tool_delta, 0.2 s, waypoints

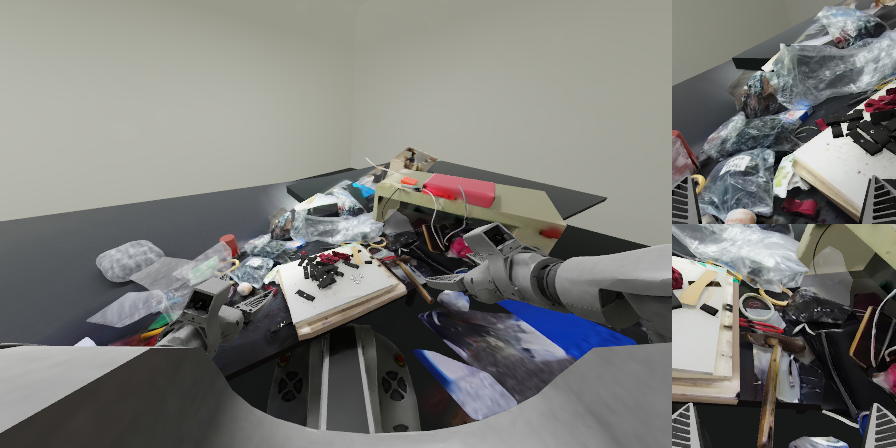R 295 351 361, -1 64 77, 88 -35 31, 119. L -234 394 347, 1 37 93, 95 30 -13, 119. Base. Camera 573, 0 51 86, 100 0 0

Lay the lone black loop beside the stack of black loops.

R500500500 L500500500 B510500495
